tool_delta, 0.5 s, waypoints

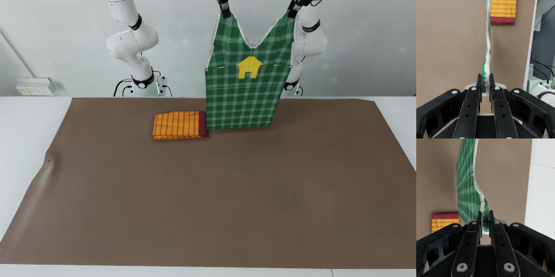R 51 328 671, 29 90 -32, 7 -35 -93, 12. L 238 329 678, -27 96 -10, -8 8 99, 12. Camera 879, 0 81 59, 100 -1 0

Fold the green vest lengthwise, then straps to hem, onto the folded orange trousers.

R502498502490484514488 L500500501495498478488
